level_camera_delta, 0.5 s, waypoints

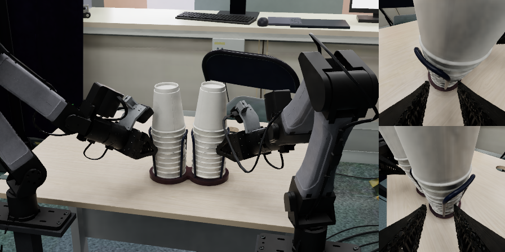R 92 538 1133, -67 46 59, 70 13 70, 48. L -106 547 1155, 66 54 52, 64 -5 -76, 48. Camera 641, 0 39 92, 100 0 0

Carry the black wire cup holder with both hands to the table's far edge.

R504501506500503498499 L503500497500503500499
